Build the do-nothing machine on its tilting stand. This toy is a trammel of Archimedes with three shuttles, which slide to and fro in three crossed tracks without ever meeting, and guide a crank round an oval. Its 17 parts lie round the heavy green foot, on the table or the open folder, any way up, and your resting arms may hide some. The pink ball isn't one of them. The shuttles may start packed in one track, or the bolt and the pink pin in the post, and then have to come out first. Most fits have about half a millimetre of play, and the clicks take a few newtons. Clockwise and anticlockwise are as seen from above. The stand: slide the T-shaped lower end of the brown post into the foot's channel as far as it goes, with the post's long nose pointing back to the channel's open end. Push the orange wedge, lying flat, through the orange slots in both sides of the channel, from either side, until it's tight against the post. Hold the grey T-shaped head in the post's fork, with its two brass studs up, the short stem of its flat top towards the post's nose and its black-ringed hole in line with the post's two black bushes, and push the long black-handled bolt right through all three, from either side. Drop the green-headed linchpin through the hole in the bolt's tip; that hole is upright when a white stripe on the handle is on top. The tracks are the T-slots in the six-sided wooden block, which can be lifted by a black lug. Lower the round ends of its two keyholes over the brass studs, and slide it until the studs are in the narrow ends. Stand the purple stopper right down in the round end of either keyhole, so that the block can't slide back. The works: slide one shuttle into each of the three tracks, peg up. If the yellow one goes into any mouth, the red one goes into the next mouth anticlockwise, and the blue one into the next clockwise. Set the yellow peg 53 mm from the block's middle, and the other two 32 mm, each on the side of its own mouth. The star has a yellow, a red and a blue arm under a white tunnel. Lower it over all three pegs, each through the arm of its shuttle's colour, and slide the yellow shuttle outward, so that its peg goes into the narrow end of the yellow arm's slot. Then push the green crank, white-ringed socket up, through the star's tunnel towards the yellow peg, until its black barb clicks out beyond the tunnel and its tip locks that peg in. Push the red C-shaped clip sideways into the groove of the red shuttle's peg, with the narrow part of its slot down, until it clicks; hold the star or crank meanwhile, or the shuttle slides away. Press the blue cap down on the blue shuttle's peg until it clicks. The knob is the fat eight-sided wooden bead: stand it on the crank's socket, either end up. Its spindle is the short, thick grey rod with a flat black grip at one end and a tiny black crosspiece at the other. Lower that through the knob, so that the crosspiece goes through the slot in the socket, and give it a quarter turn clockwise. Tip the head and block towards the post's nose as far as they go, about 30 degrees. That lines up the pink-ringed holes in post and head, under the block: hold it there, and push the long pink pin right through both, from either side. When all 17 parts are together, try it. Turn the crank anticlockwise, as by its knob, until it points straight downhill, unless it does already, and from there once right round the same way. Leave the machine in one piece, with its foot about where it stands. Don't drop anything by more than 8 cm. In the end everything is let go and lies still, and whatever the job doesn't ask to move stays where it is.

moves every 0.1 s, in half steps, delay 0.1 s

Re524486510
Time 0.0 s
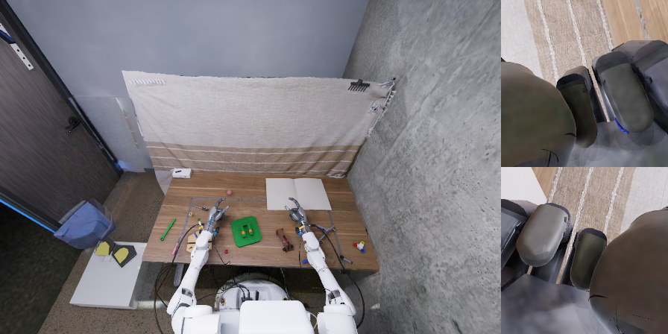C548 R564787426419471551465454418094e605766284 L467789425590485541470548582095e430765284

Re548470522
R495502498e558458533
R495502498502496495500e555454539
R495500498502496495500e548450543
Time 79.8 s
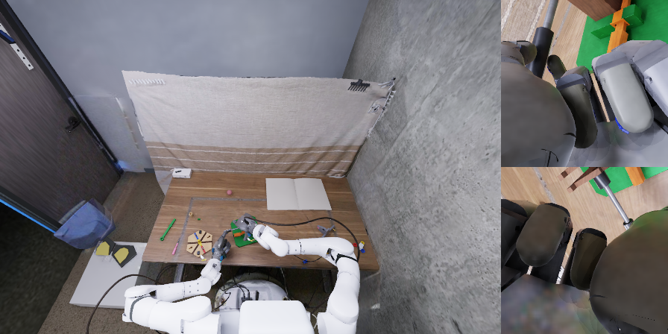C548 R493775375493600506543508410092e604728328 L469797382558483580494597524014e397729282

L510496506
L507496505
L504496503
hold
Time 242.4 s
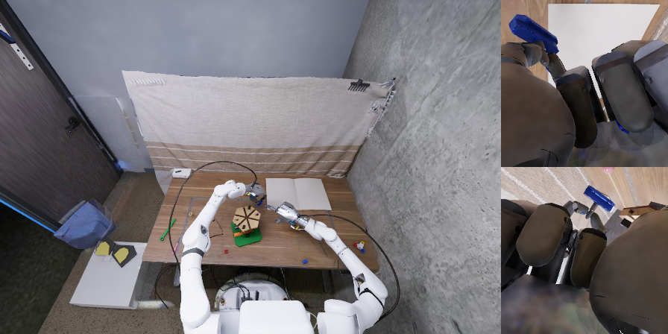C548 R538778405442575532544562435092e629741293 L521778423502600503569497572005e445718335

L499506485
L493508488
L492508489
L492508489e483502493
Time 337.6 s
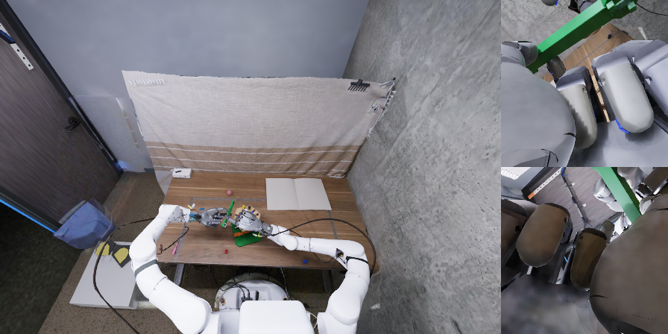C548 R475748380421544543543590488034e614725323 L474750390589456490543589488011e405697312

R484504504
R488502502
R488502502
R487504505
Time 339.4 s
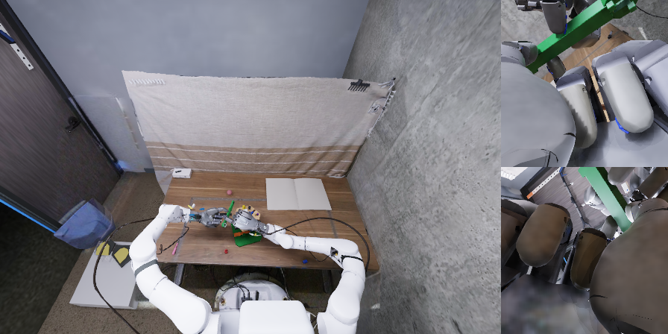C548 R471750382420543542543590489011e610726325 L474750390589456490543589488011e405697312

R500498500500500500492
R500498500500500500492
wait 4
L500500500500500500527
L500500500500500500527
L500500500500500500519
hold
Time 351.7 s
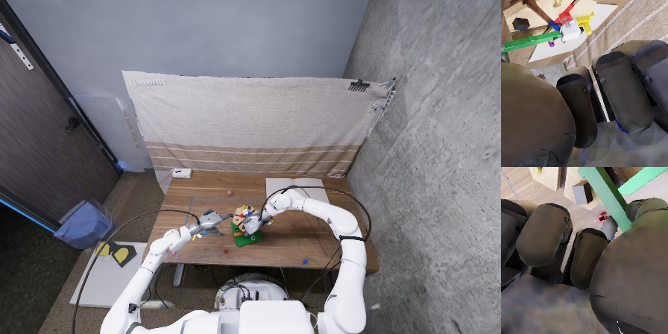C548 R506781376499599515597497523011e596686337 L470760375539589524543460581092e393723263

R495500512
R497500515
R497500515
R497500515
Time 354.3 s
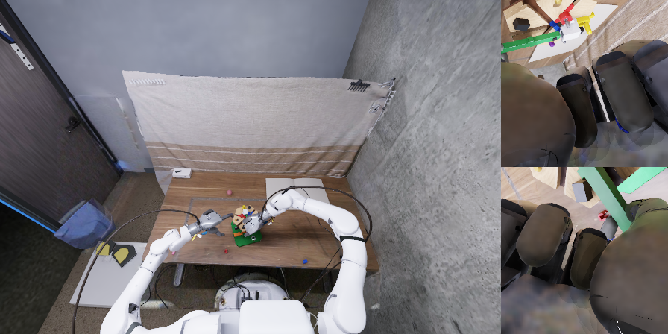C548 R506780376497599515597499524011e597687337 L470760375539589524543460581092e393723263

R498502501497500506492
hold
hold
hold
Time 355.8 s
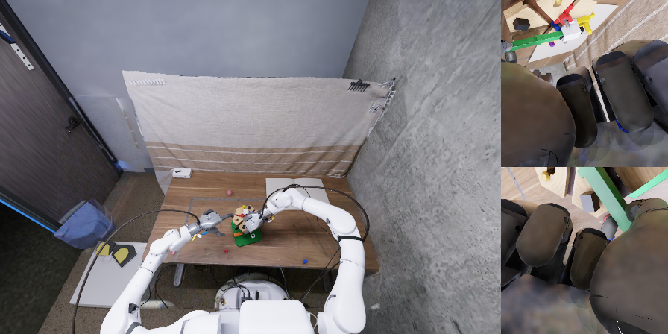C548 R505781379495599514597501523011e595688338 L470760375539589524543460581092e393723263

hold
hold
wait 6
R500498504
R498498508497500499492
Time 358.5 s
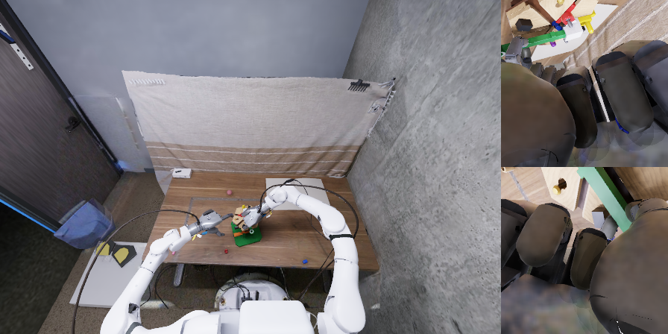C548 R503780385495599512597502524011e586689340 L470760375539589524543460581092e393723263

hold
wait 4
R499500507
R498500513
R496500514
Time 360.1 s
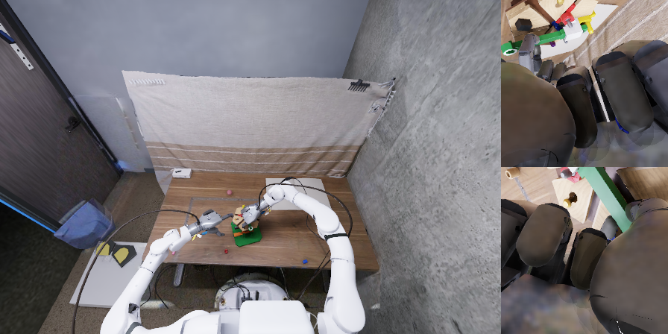C548 R502780390495599512597502524011e581690340 L470760375539589524543460581092e393723263

R498502505
R500502504
hold
hold
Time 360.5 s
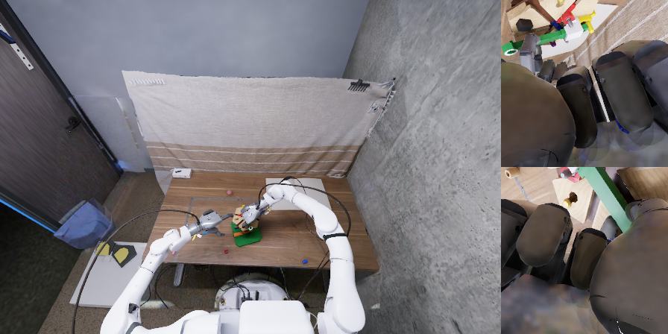C548 R502780390495599512597502524011e580690341 L470760375539589524543460581092e393723263

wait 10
R500500500
R503500496
R503500494
R505500493503500501492
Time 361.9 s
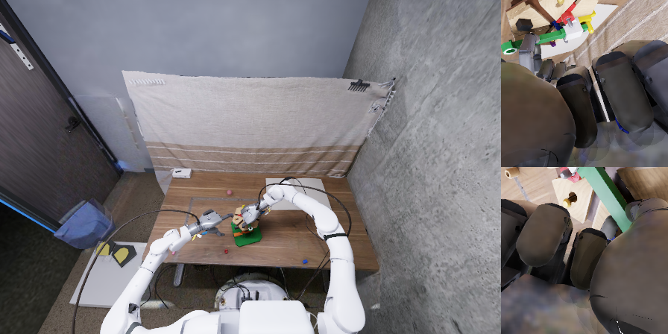C548 R502780390495599512597502524011e581690340 L470760375539589524543460581092e393723263

R504500491
R505498488
R504498491
R504498495
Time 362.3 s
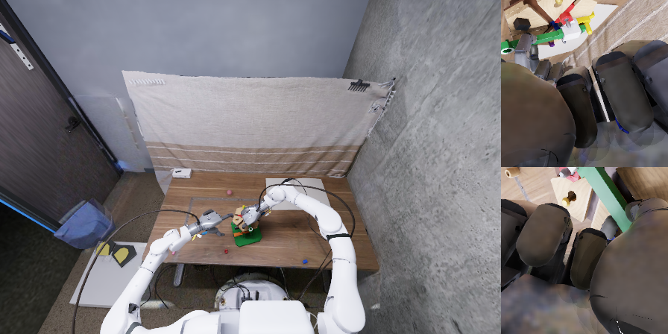C548 R502781388495599514597502524011e584690340 L470760375539589524543460581092e393723263

R503498496
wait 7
R499502503499502503492
R500504504497504504492
R500504504
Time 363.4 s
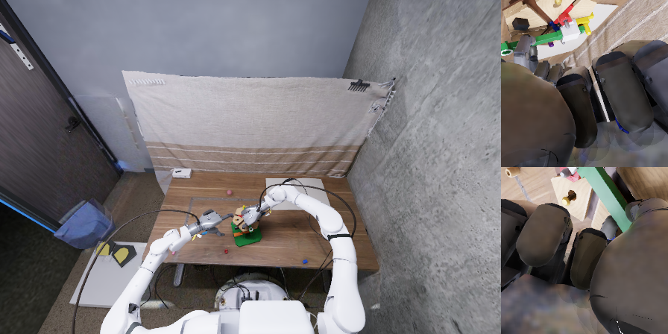C548 R502780388494599513597503523011e585690340 L470760375539589524543460581092e393723263

R502504504
hold
hold
hold
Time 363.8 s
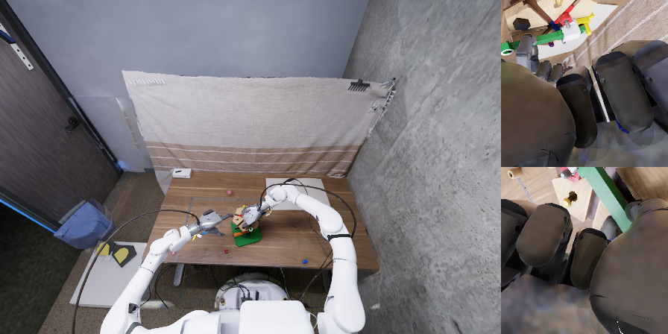C548 R502780389493599512597504522011e585690340 L470760375539589524543460581092e393724262

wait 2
L493526488495492498464
L488554477488484495464
L487572466485482492486
L487572466485482492500e519550442
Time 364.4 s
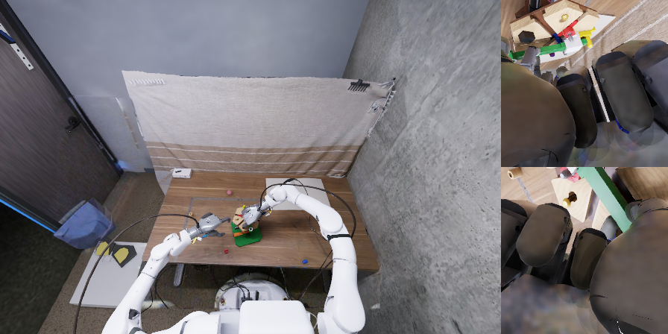C548 R502781389493599512597504522011e585690340 L468768372539589522534463586055e394728256

L488558473488484495500e518540452
L489554474489484492500
L488558473487482493500
L489560474487484493500
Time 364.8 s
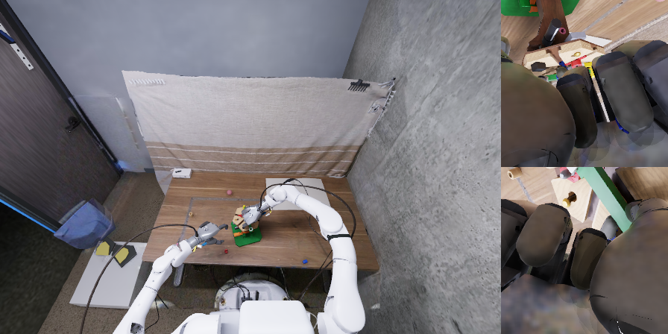C548 R502781389493599512597504522011e585690340 L465780367541589519522470593055e398735247

L489560472487484493500
L488564470487482493500
L491560471487484493500
L491560471487484493500
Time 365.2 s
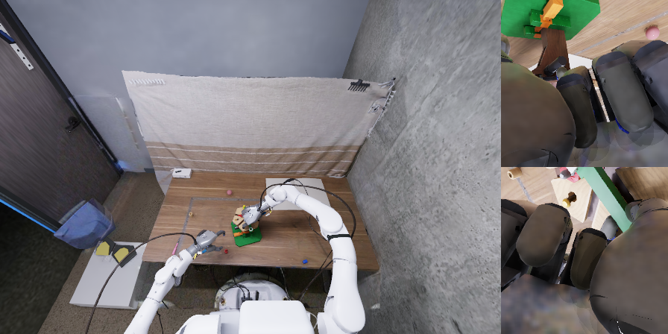C548 R502781389493599512597504522011e585690340 L463792362543589517510477597055e401739240

L488564470487482493500
L491562471487484493500
L492558472487484493500
L490556476487484493500
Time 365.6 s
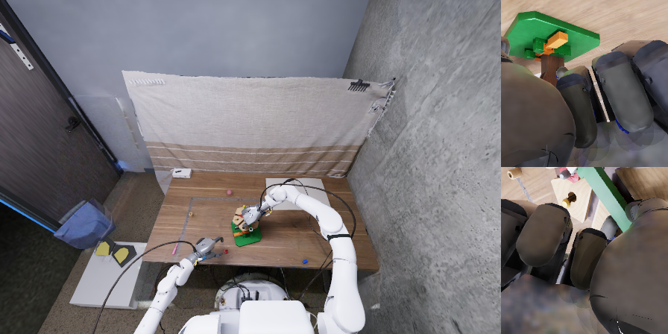C548 R502781389493599512597504522011e585690340 L460802358545588515497484599055e404742234

L491552475488486495500
L494540480492490498500
L494530485494492497500
L495526487494492497500
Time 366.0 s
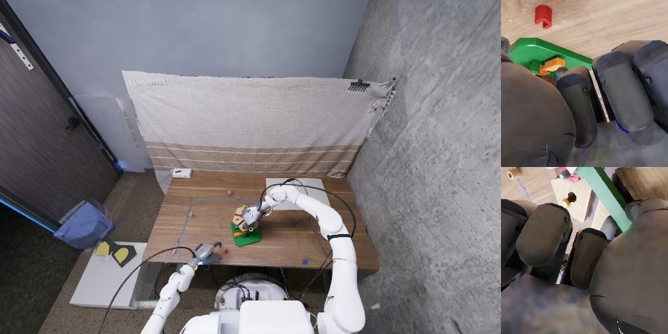C548 R502781389494599512597504522011e585690340 L459810354546588513489491599055e406743230

L494524489495492498500
L497520490496494497500
L500516491
L498518492496496497500
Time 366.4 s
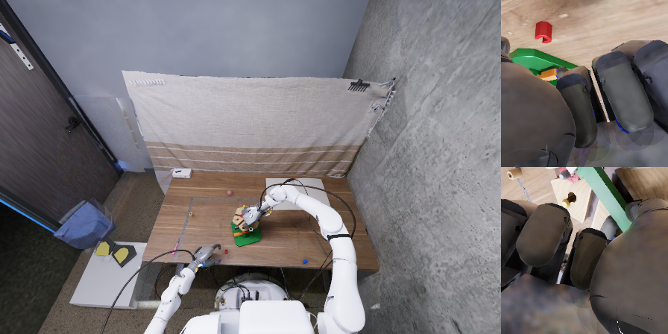C548 R502781389494599512597504522011e585690340 L458814352547587513485493599055e408744229

L498518492
L498516492497496499500
L497510495
L500506496
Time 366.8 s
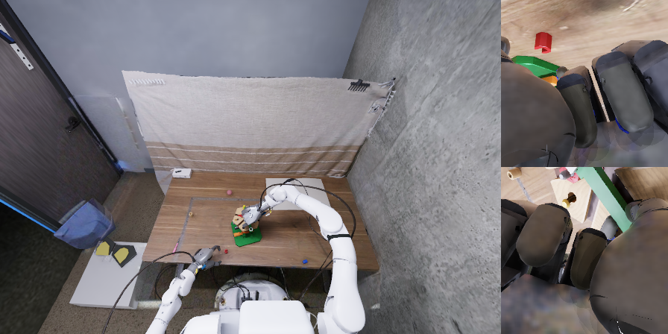C548 R502781389494599512597504522011e585690340 L457817351547587513483495598055e408745228

hold
hold
hold
L510508519497500499479
L521516539499502498479
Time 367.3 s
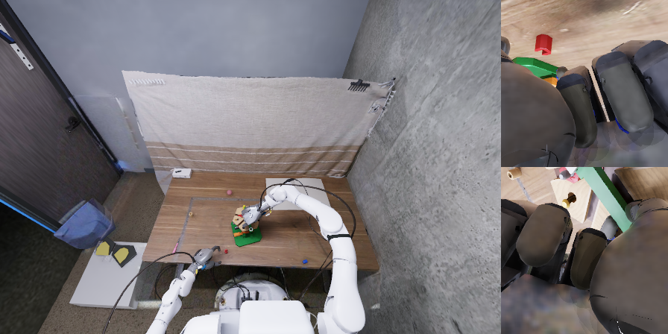C548 R502781389494599512597504522011e585690340 L458818352547587512483496598045e409746230

L526516549502502499492
L524516546
L519510531500502500500
L516514521
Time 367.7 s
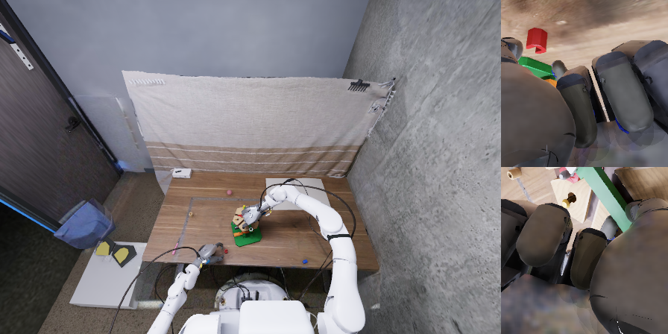C548 R502781389494599512597504522011e585690340 L462821360548587512484496599035e410751236

L515518515
L513518511
L509510509
L506508506
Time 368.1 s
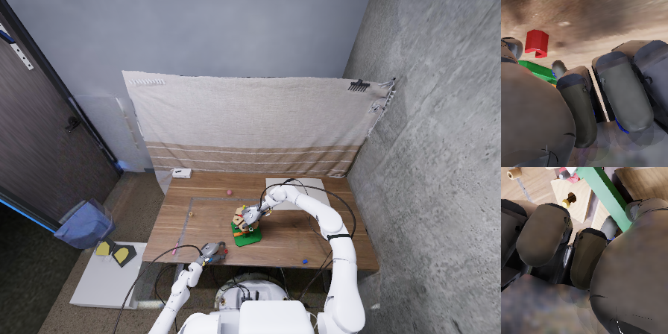C548 R502781389494599512597504522011e585690340 L465824362548587511484496599035e411753239

L506510503
L506514503
L505510502
L504508503
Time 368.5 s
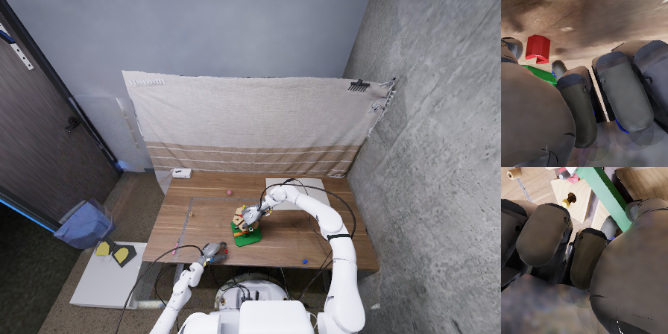C548 R502781389494599512597504522011e585690340 L466826362548587511484496599035e412754240

L504510503
L504506503
hold
hold
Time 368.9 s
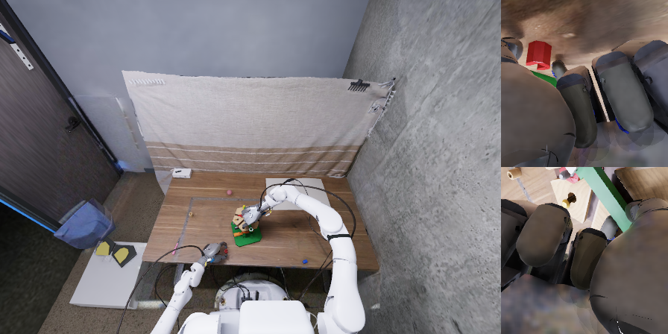C548 R502781389494599512597504522011e585690340 L466827363548587511484496599035e413755240

hold
L501500502500502500464
L500500500500502500464
L500500500500500500486
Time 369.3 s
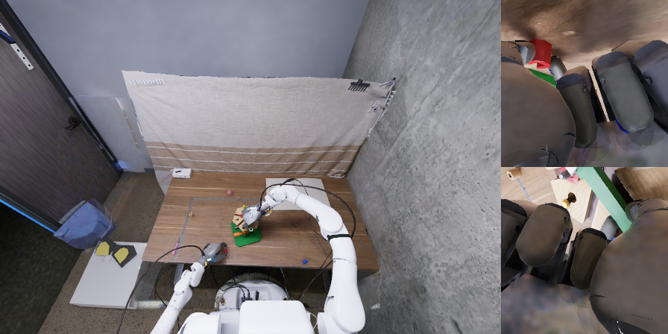C548 R502781389494599512597504522011e585690340 L467827363548587511484496599016e413755241

L499500498500500500486
L499500498500500500486
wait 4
L498476501
L499452503
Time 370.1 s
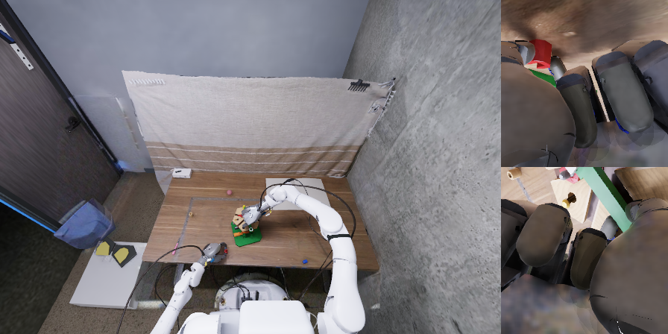C548 R502781389494599512597504522011e585690340 L466826362548587511484496599016e412754240

L504428512
L507420517
L512406530503496501490
L516394539503494501490
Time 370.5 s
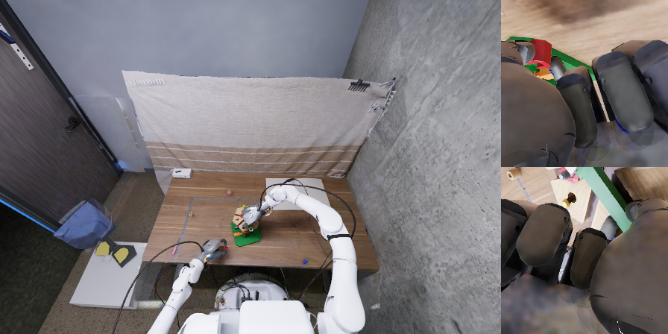C548 R502781389494599512597504522011e585690340 L467812365548587511483497598016e410752240

L523386547503494501490e486494528
L524384553503494501490e485496544
L527388560503494501490
L532390564504494500490
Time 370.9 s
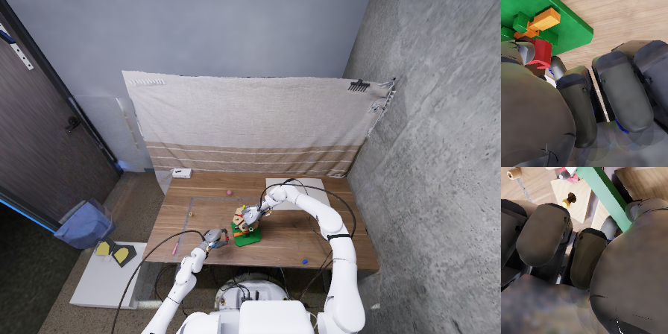C548 R502781389494599512597504522011e585690340 L471792374546588513478497597016e408752247

L537400573504492500490
L540408579504492500490
L541434578504492500490
L538456571504494500490
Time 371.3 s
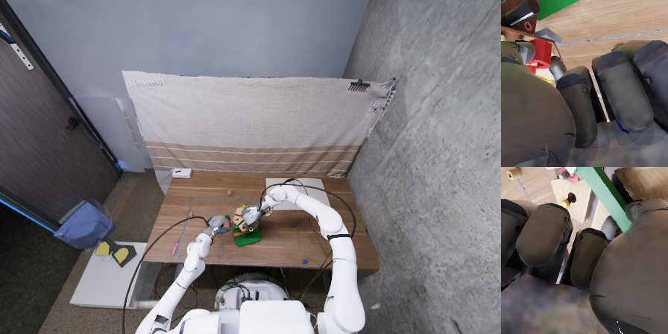C548 R502781389494599512597504522011e585690340 L476776389544588518471496596016e410754263

L534476555502496499490e513502575
L529494541500496500490e512502557
L526504532
L524510524
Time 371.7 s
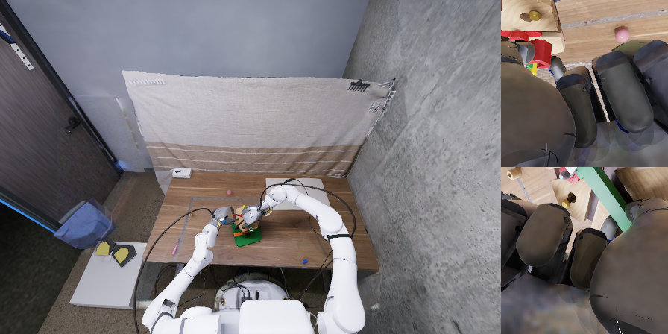C548 R502781389494599512597504522011e585690340 L481774397544588519468495595016e412756274

L517506516500498500490
L515506510
L517506507
L516508505
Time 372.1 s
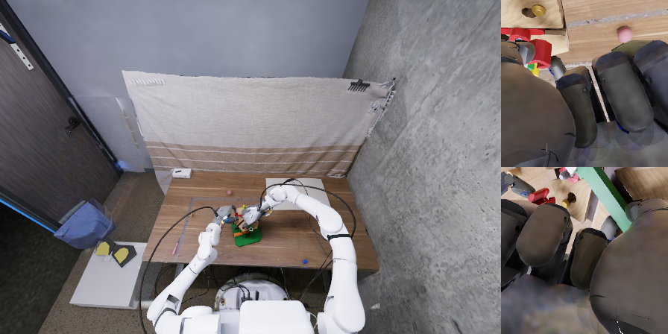C548 R502781389494599512597504522011e585690340 L484776399543588519468495594016e414757278

L514508506
L514508506
L512508505
L508502502
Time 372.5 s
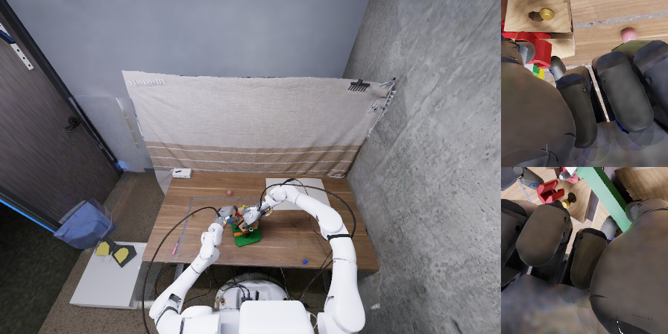C548 R502781389494599512597504522011e585690340 L486778400543588519468496594016e416758279

L504500503
L504496503
L504496503
L503498501
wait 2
L504500503502500499490
L506504503503500496490
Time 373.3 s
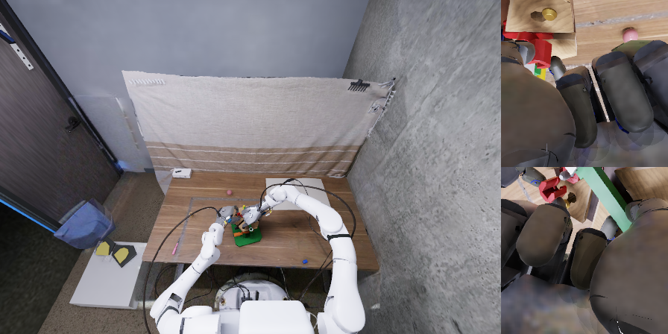C548 R502781389494599512597504522011e585690340 L487778401544588520467495594016e417758279

L508508502
L507510501
L508506502
L508504502502500499490
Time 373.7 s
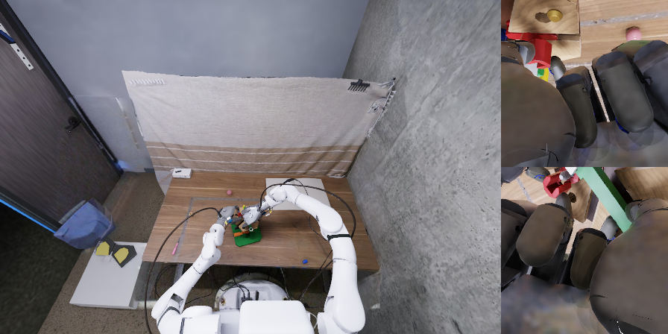C548 R502781389494599512597504522011e585690340 L488779401545587520468495594016e418759279

L511500503
L513502502
L513500502
L511500503
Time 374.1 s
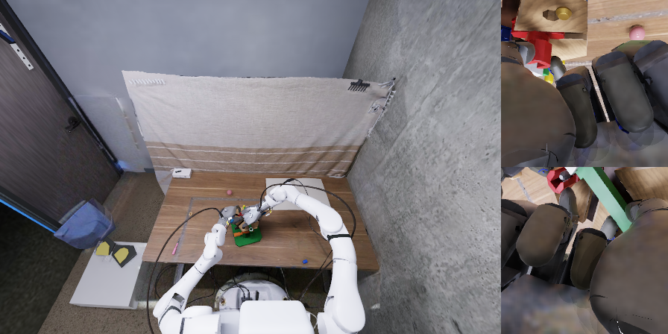C548 R502781389494599512597504522011e585690340 L490779402545587521467494594016e419760280

L511500503
L511502503
L508502502
L506502499
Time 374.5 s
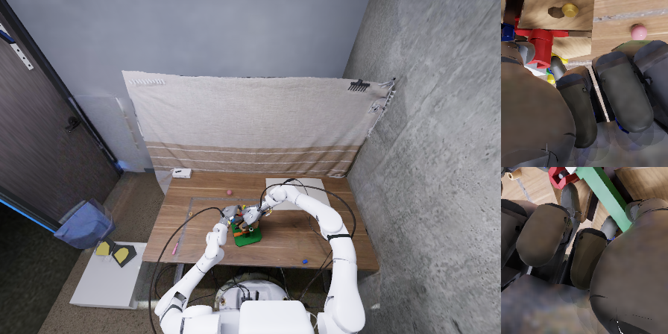C548 R503781389494599513597503522011e585690340 L492779402545587522467494594016e420760281

L505502497
L505502497
L505502497
L505502497
L505502497
L505502497
L504502498
L504502498
L505502497
L505502497
L504502498
R499500498500500500521 L504502498499502498517
R499500498500500500521 L504502498499502498517
R500500500500500500515 L504502498500502500513
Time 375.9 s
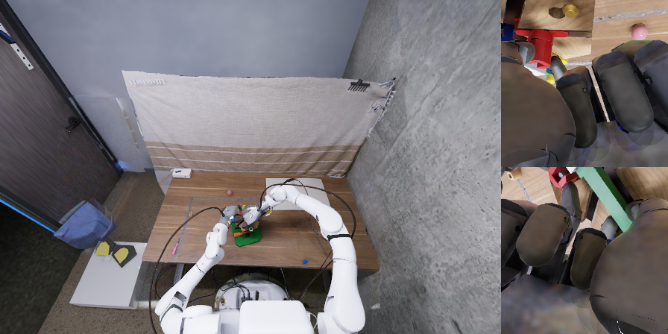C548 R502781388493599512597504522025e585690340 L493779402546587521468494595026e420760281

R504500507
R503500505
hold
hold
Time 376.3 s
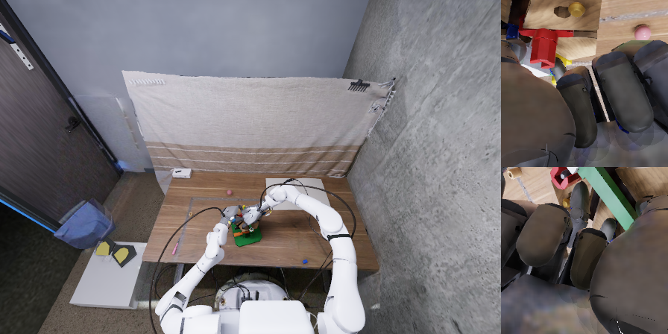C548 R502781389494599512597504522027e585692340 L493779402545587521468494595028e420760281

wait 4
Re509528500
Re516558500
R493498495496502505500e517578498
R495502496e509584495
R506508499
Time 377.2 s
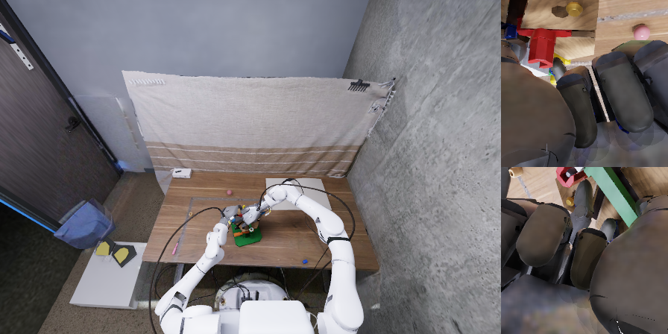C548 R500778389492599514597504524027e586699340 L492779402545587521468494595028e420760281

R516518496
R530524500499502494500
R525518505501502493500
R515508503
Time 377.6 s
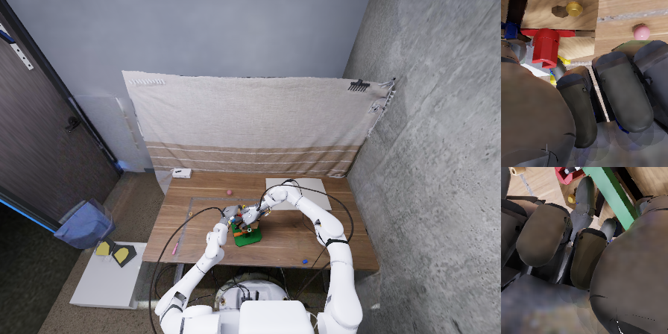C548 R502781388493599512597504523027e587703340 L492779402545587521468494595028e420760281

R504498503
hold
hold
hold
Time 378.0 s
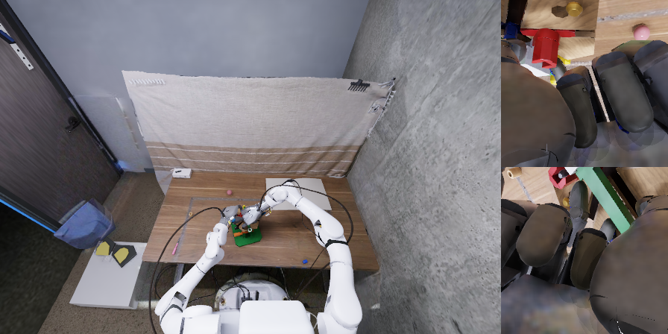C548 R502781389494599512597504522027e587705340 L492779402545587521468494595028e419760281

hold
Le482480512
Le463460524
Le455448531
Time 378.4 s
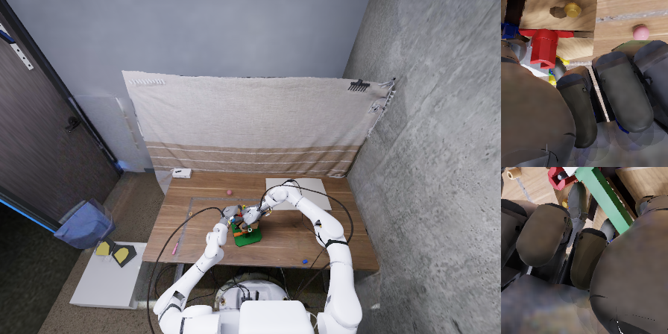C548 R502781389494599512597503522027e587705340 L492780402546587521467494594028e417757283

L504498498e457444534
Le455436535
L495504498e461440532
L490506498
